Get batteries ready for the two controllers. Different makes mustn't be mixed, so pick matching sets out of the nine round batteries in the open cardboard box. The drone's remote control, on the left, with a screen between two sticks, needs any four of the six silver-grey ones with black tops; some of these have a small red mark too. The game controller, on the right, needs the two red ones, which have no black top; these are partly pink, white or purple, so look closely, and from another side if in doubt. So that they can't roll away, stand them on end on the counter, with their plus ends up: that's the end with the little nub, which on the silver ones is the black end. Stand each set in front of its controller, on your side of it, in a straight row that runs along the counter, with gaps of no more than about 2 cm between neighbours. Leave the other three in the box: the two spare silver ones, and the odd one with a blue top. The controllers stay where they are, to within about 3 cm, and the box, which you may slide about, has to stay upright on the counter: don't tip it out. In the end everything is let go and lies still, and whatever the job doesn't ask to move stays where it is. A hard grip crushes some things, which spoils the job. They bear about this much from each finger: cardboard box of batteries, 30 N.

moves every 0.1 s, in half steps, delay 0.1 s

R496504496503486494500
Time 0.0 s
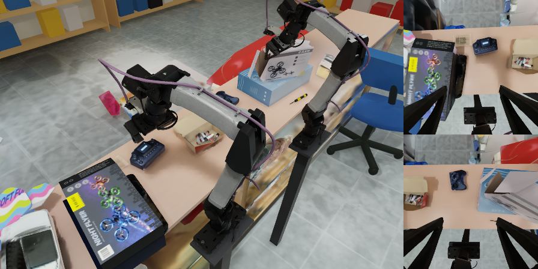C541 R574639542466588532569500572090 L453641414470590531569498573090

R489508491506470489500
R483514486507458485500
R478518483509450480500
R475524477507448479500
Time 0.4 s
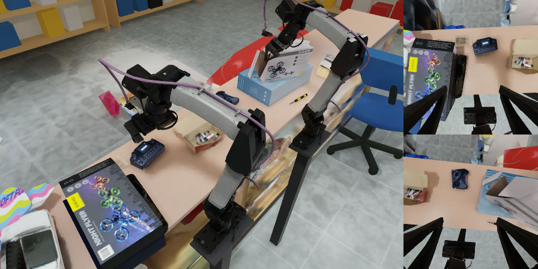C541 R573640542466589530559495580090 L453641414470590531569498573090

R472528471507446476500
R469534469507446476500
R469538466507448476500
R466542466507450476500
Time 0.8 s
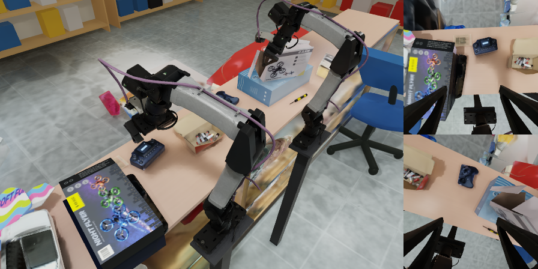C541 R567643538467591525535487593090 L453641414470590531569498573090

R461542466509450477500
R455544466510450479500
R454546464510450479500
R451548464510450479490
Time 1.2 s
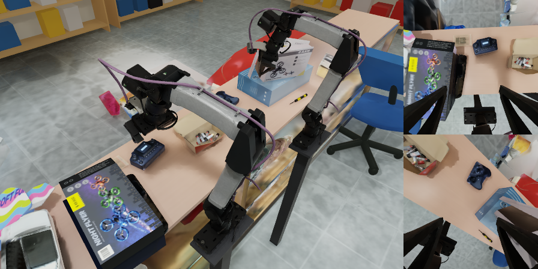C541 R560649532470593520508482598090 L453641414470590531569498573090

R449548463510452479490
R445550461510452479486
R445552458512452477491
R445552458512452480486
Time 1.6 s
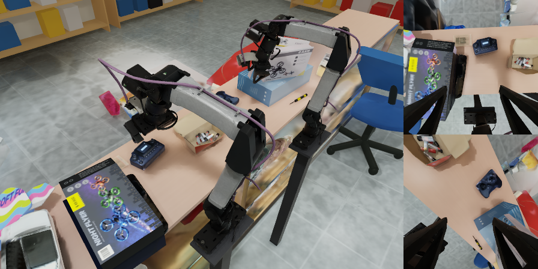C541 R551656525474595516480478596074 L453641414470590531569498573090

R445554458512452480491
R466538474509466486495
R464538474509466483491
R459540470509464483491
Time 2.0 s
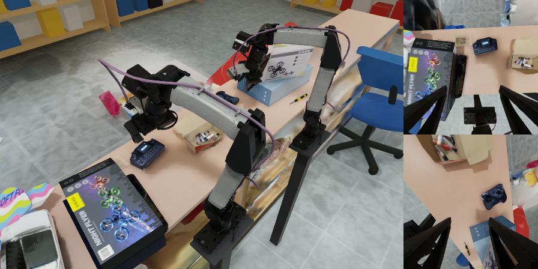C541 R542663519478596515457477587061 L453641414470590531569498573090

R466534471507470485495
R458534468509466486490
R455528468510464487490
R462522476509468489495
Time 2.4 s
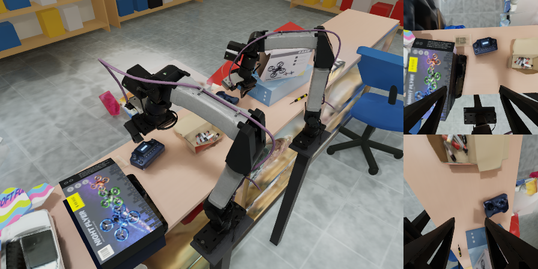C541 R536669514484598515442478578048 L453641414470590531569498573090

R458530468507464487491
R455532468507462485491
R464524474507470487495
R459530467509464486491
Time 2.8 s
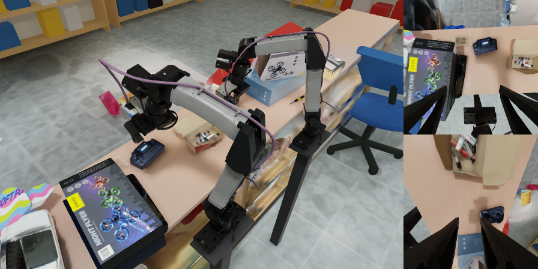C541 R527674510486598515428480566037 L453641414470590531569498573090

R461534466509460483491
R451538461510454479486
R451546456510450476491
R458546457512448475495
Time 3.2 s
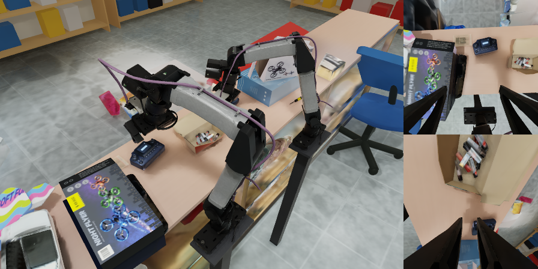C541 R517680504488598516415481550022 L453641414470590531569498573090

R465542461510448473500
R471538464512448472500
R473538467512448472500
R481538469512446469500
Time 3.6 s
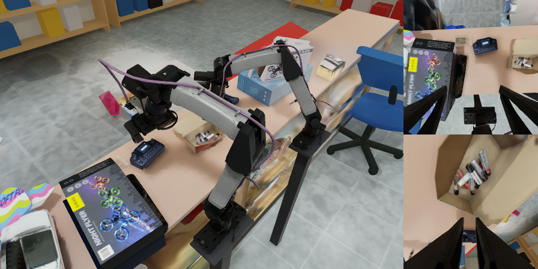C541 R506686497491598518405486526020 L453641414470590531569498573090

R486536472513446468500
R502526482510460473500
R509524486512462472500
R511520489510462470500
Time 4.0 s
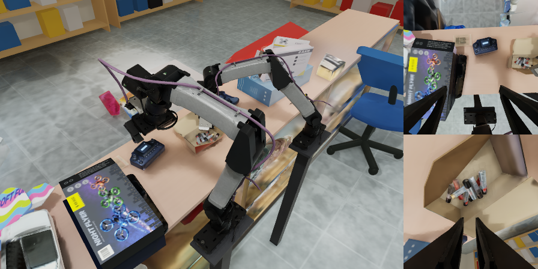C541 R499691492493598521400492503020 L453641414470590531569498573090

R506520489510466473500
R511522489510464473500
R520522492510466470500
R518518493510468473500
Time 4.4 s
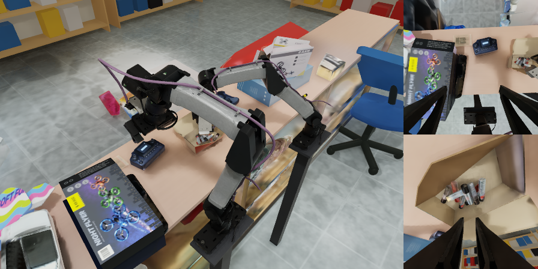C541 R496693490495597523401498488020 L453641414470590531569498573090

R518516496509472475500
R521516496510470473500
R520516495510468473500
R520518495512464472500
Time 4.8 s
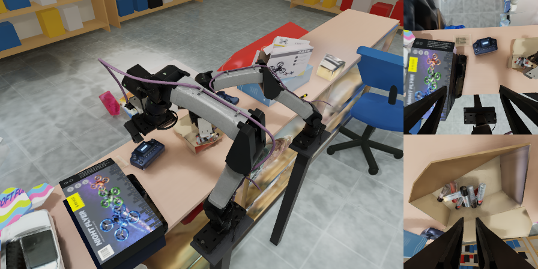C541 R493694488496597526403503475020 L453641414470590531569498573090

R525516497510472473500
R528514500507482476500
R530510505506490480500
R530508505504494482500
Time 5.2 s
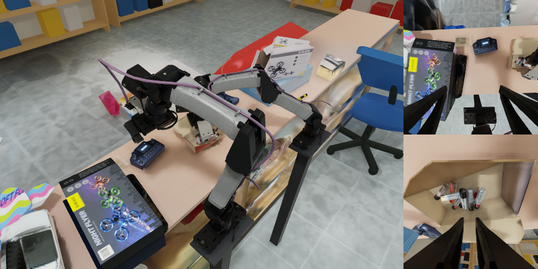C541 R492695487497596527407507464020 L453641414470590531569498573090

R530508505506494483500
R530508505506496483500
R524508505504496484500
R520508503503498489500
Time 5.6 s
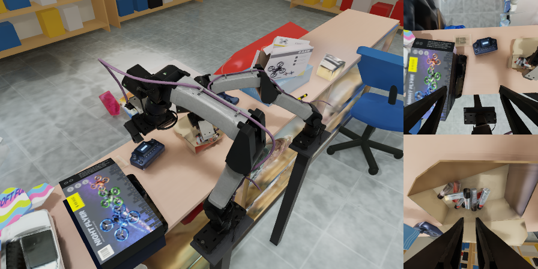C541 R494696487500596529408511463020 L453641414470590531569498573090

R511504500501498493500
R507500499
R504500499
hold
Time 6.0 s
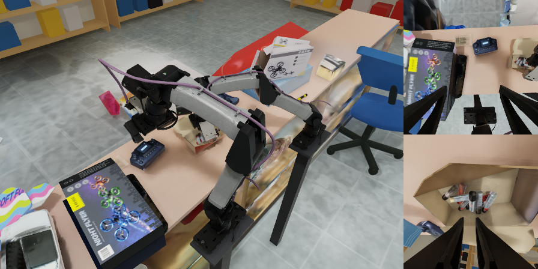C541 R495696487504595530409516462020 L453641414470590531569498573090

hold
hold
R501476499493504510500
R503452497487506518500
R500432492478510532500
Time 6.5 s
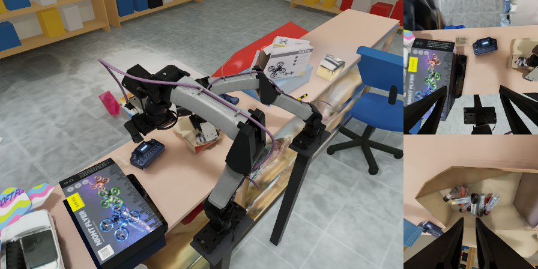C541 R498698487507595530409518462020 L453641414470590531569498573090

R486410486470514552500
R480420483464518560500
R476444481463520562500
R471472481461522563506
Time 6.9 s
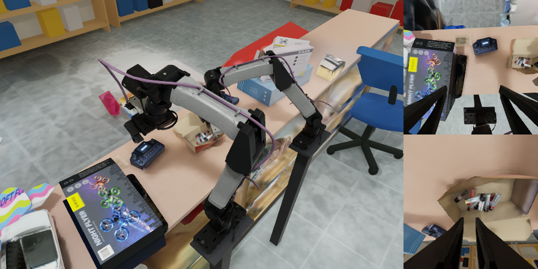C541 R504690486495598520407503464020 L453641414470590531569498573090

R469490477461522563506
R462494476461520563500
R451488478463520565500
R442478481467516560500
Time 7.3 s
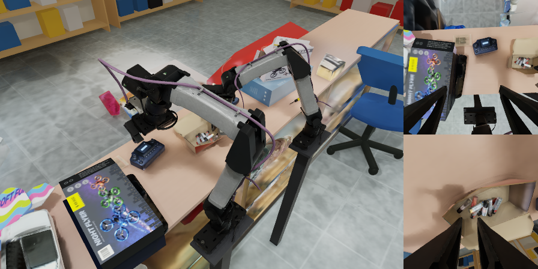C541 R509695484480598508406483472025 L453641414470590531569498573090

R441474485471514553500
R441468488475512546500
R448468490477512542500
R456470492478512538500
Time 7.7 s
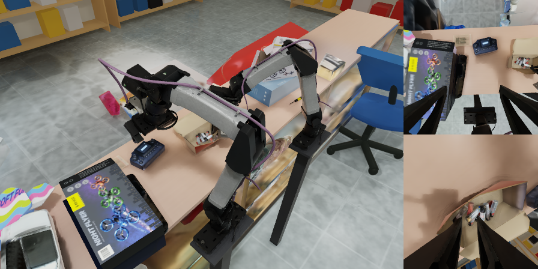C541 R508699483466594501408467479025 L453641414470590531569498573090

R460470494478510538500
R460468497481510535500
R458462497484508532500
R460458497487506527500
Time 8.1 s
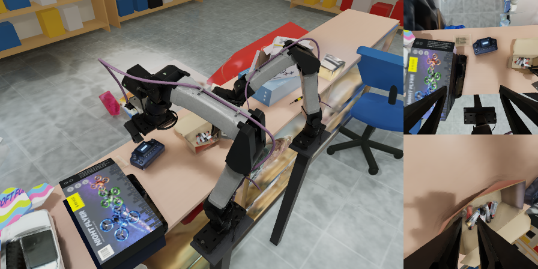C541 R508701482459591497410459483025 L453641414470590531569498573090

R463458497487506524500
R467458498487506521500
R470460498488506520500
R473460498490506518500
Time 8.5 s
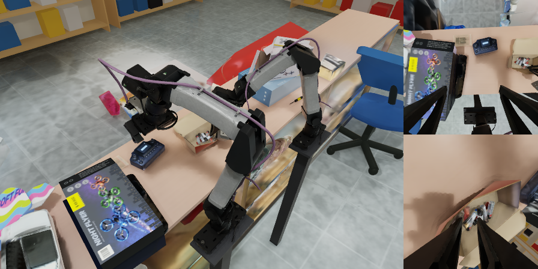C541 R506701482456590496411456484025 L453641414470590531569498573090

R476464498491504517500
R482476498494502511500
R490490498497502506500
hold
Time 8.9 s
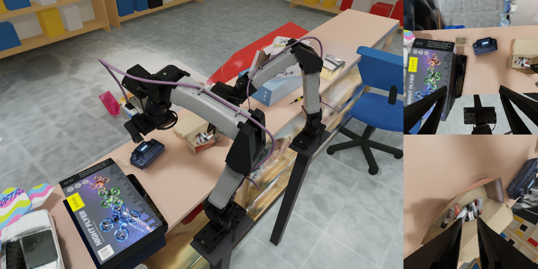C541 R503696482450586493415449488025 L453641414470590531569498573090

hold
R501504499
R503504500
R503504500
R503504500
R501504499
hold
R494508500503500497500
R489514503506502494500
R484520504507504493500
R482524504509506492500
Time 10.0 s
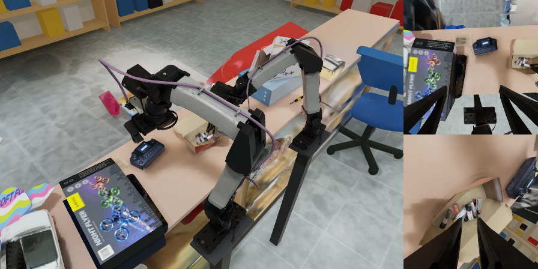C541 R502696482449586494415449489025 L453641414470590531569498573090

R484528501510506490500
R486528500510506490500
R486530497510506490500
R487530498509506492500
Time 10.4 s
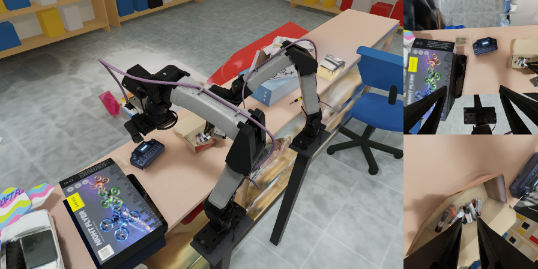C541 R500699482451587498413451489025 L453641414470590531569498573090

R489530497507504493500
R490528498506502494500
R490522498
R486520497
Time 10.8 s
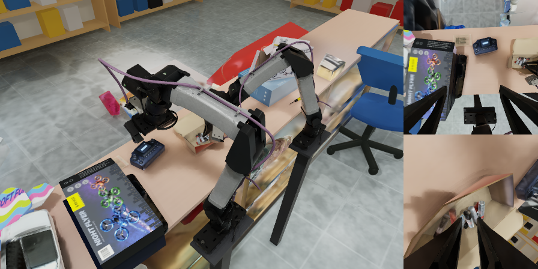C541 R499703482454589501412454490025 L453641414470590531569498573090

R483520497
R482518496
R484516496
R489512497
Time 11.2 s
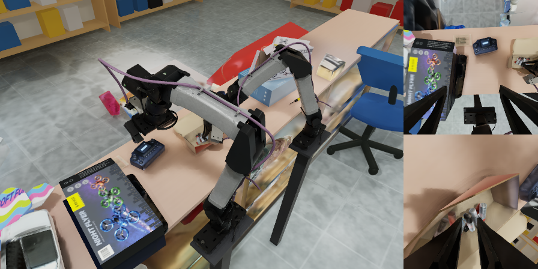C541 R498704482454589501412454490025 L453641414470590531569498573090

R489510497
R489508497
R489508497
R493506499
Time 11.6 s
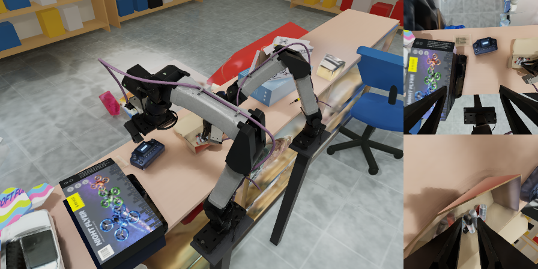C541 R498705482454589501412455489025 L453641414470590531569498573090

R497504500
hold
R499500501500500500481
R499500501500500500481
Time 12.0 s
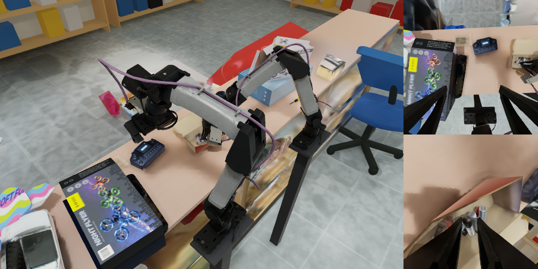C541 R497706482454589502412455489020 L453641414470590531569498573090

R501500501500500500491
R500500500500500500494
R500500500500500500494
R500500500500500500494
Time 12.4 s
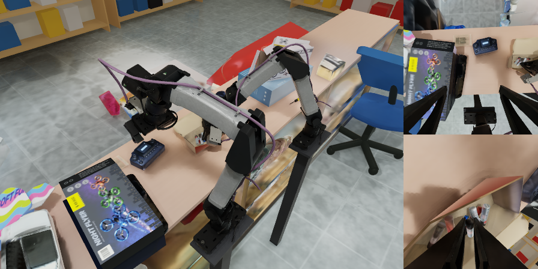C541 R497706482454589502411455489013 L453641414470590531569498573090

R507486501
R511474503
R516452504
R521430504
R516400504
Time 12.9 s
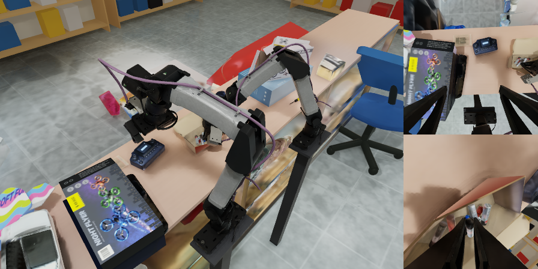C541 R498705482456590502411456489013 L453641414470590531569498573090

R508380503
R506406503
R514444503
R523478503
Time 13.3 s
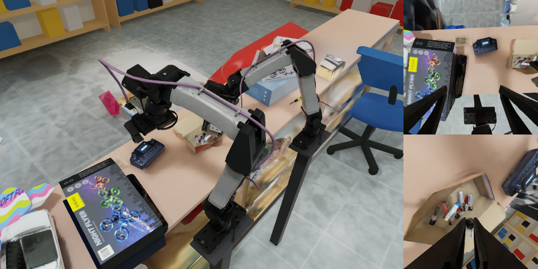C541 R497691482452588502413453489013 L453641414470590531569498573090

R523490503500500494490
R513486502
R504484501
R500490500
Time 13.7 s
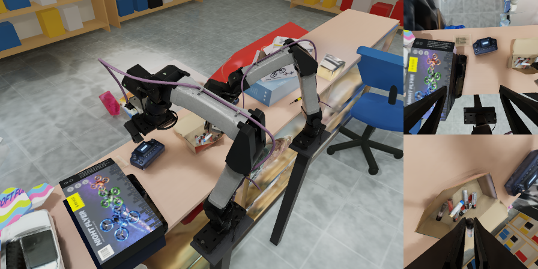C541 R499690482455589502411456489013 L453641414470590531569498573090

hold
hold
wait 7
R489494491489506506490
R478486483477514508490
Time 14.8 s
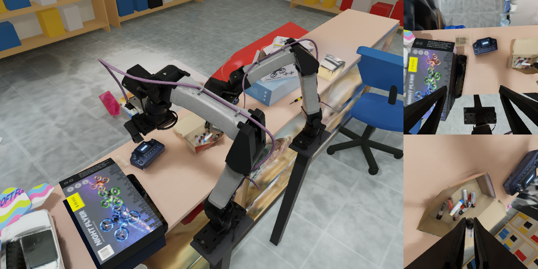C541 R500689482455589502411455489013 L453641414470590531569498573090

R469482474466522511490
R462478470457526514490
R451474464452528516490
R442470461450530518490
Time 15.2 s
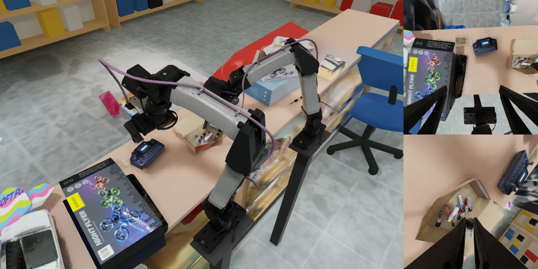C541 R497688479451587495413451503013 L453641414470590531569498573090

R435468457449530519490
R430468454449530519490
R427474448447530518490
R424478443449530516490
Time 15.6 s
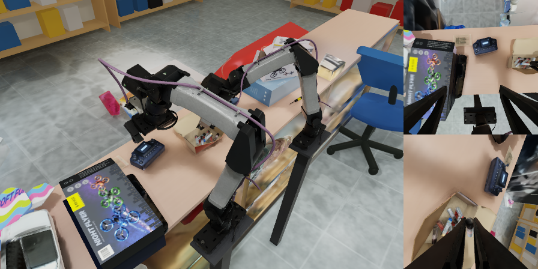C541 R491684474442580485420447527013 L453641414470590531569498573090

R421478440449528516490
R419476434447528518490
R417476430446528519490
R417476433446528519490
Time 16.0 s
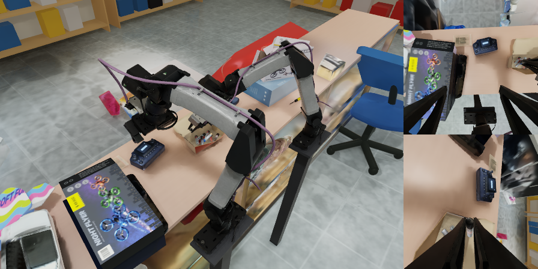C541 R482683467434572478429450549013 L453641414470590531569498573090

R416476434447528521490
R414476435447528521490
R414478435447528521490
R414480438449530522490
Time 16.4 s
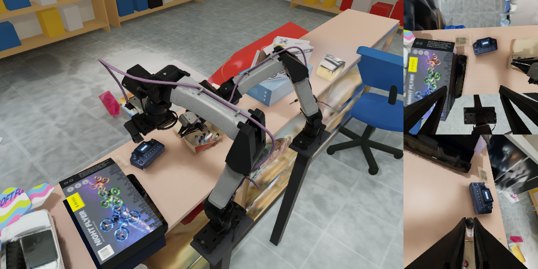C541 R473682458426562473440459569013 L453641414470590531569498573090

R417486444449530522490
R420488447450532523490
R423494452450532523490
R426496455449532525490
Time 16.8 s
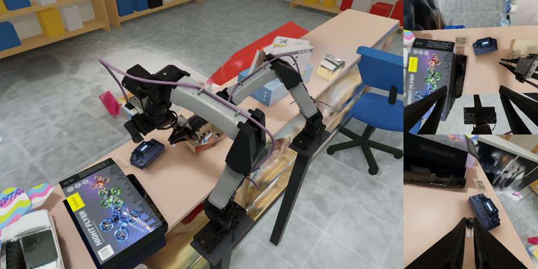C541 R463684449419551471453472584013 L453641414470590531569498573090

R430500460449532525490
R433506462447534526490
R440516467456528524490
R448522473464522521490
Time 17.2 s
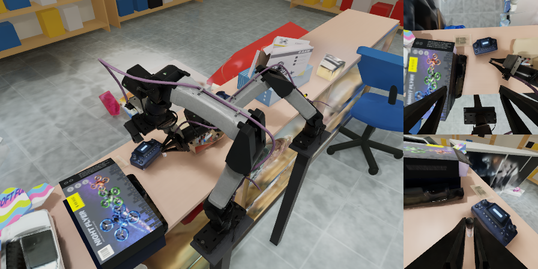C541 R455689443412540474467488594012 L453641414470590531569498573090

R456522478473518518490
R463512485479514518490
R472506488484510515490
R477506488489506514490
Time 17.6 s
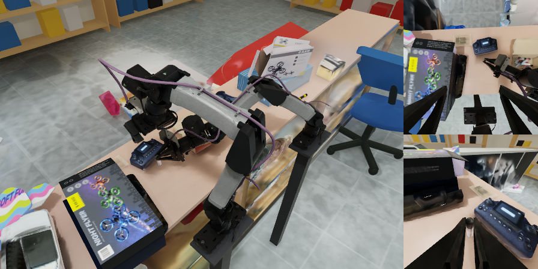C541 R451696440409534477475497597012 L453641414470590531569498573090

R480506488493504513490
R483510489494502511490
R486514489496502510490
R486514489494502508490
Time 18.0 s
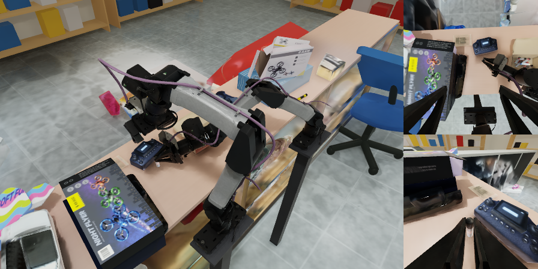C541 R450698440408532478476498597012 L453641414470590531569498573090

R486514489494502508490
R486510489494502508490
R489504489496502510490
R489500489497502508490
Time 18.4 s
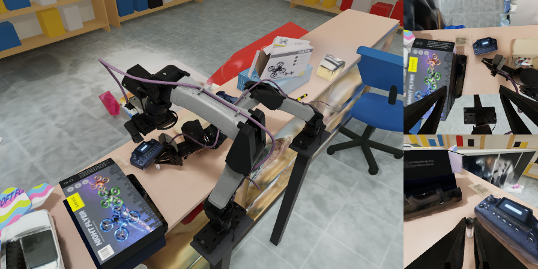C541 R449700439408532478477499597012 L453641414470590531569498573090

R489498489497502508490
R490498490497500508490
R489500491496500507490
R493502493497500506490
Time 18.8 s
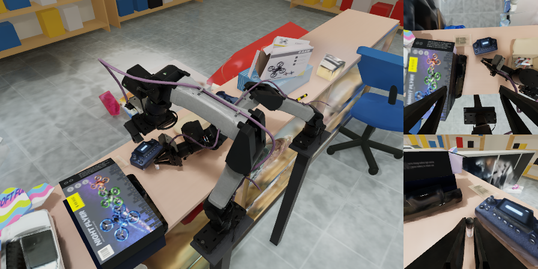C541 R449700439407530478477499597012 L453641414470590531569498573090

R494500494
R497498497
R499494499
R499496501
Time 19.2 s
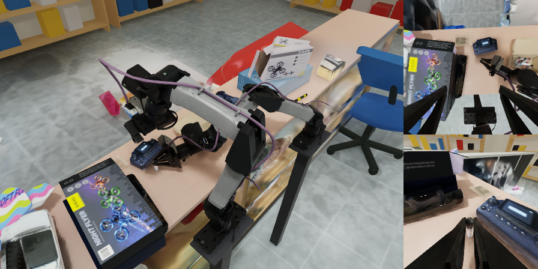C541 R448701438407529478477499597012 L453641414470590531569498573090

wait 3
R501506501
R500512503
R500514503
R500518503
R500516503
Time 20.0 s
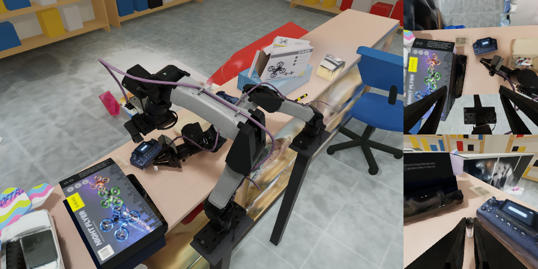C541 R448701438407528478477499597012 L453641414470590531569498573090

R499514501
R499510501
R499508501
R500508503
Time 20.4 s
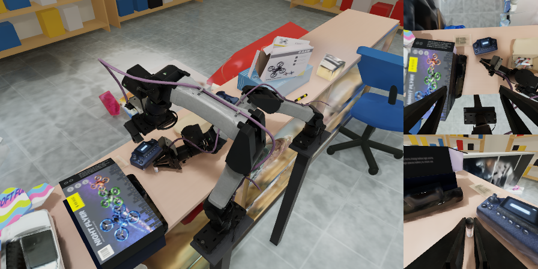C541 R448703438407528478477499597013 L453641414470590531569498573090

R500508503
R500510503
R500510503
R501510501
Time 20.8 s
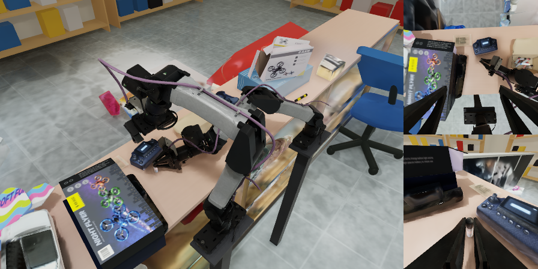C541 R448703438406528478477499597013 L453641414470590531569498573090

R500510503
R501510501
R501510501
R501510501
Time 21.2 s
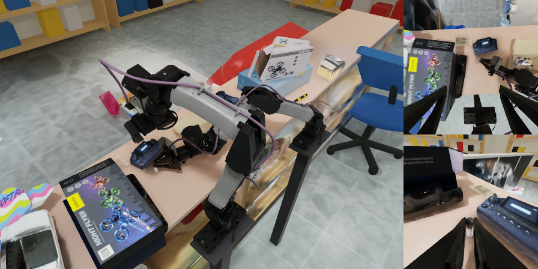C541 R448703438406527478477499597013 L453641414470590531569498573090

R501510501
R501510501
R501510501
R503510503
R503510503
R503510503
R503510503
R501510501
R503508500
R503510500
R503508500
R501508501
R501508501
R503508500
R503508500
R503508500
R501508501
R501508501
R503508500
R500500500500500500490
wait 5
R500498500501500499514
R500500500501500499511
R500498500501500499509
R496482499
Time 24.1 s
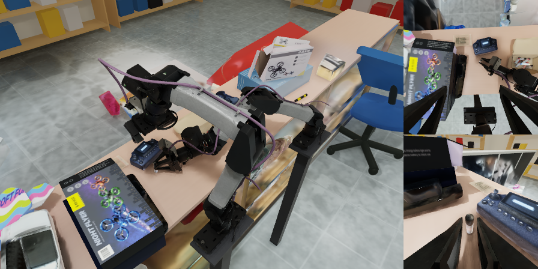C541 R448707438407531478477499597023 L453641414470590531569498573090

R492466497497500508500
R492464497497500511500
R507444504497500511500
R523424512497500511500
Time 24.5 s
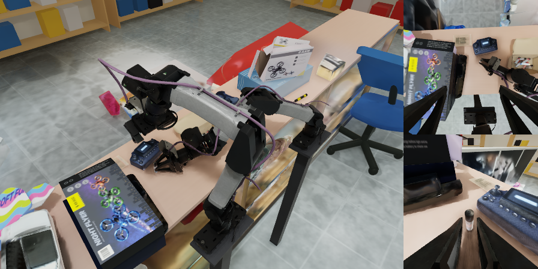C541 R449708438408532478477499597023 L453641414470590531569498573090

R541408522497500508500
R545376526496500513500
R535362524494500517500
R538370533493504515500 L508510511496504496500
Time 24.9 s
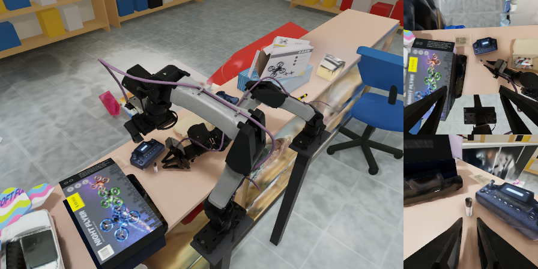C541 R457704441409536479477499597023 L453641414470590531569498573090

R543390541494508508500 L515520524490508490500
R553410549493512501500 L521528533487510484500
R556416554492516497500 L526536538485512484500
R557420559492520491500 L531536543485514487500
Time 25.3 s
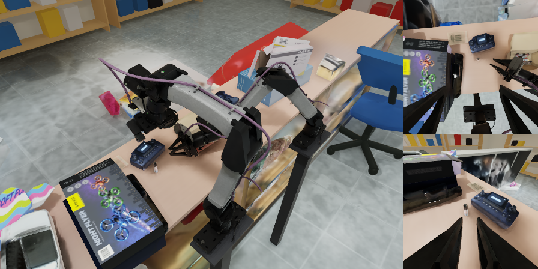C541 R465692446408534481480500598023 L455645418477593529573497569090

R560428561492522489500 L535534544487516490500
R563434564493524487500 L536542548487516490500
R567446566493524484500 L536550548485516490500
R569454567495522483500 L535556553483518491500
